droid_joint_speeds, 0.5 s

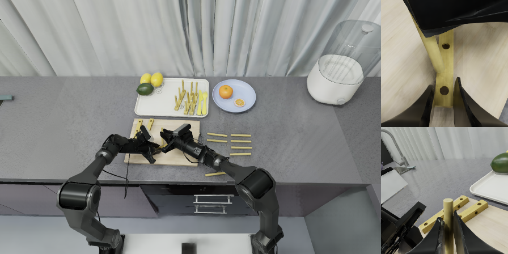R joints 38 109 -66 -28 -35 42, 387 95 113, 57 81 -14, 75 -59 -31, 8. L joints -6 94 -58 -58 46 91, 355 126 38, 32 -61 -73, -88 -48 2, 17. Camera -137 -38 942, 56 2 -83, 0 -100 -3

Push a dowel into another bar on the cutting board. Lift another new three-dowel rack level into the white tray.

[0.01, 0.01, 0.00, 0.02, -0.01, -0.03, 1.00, 0.00, 0.00, -0.01, 0.09, -0.14, -0.01, 1.00]
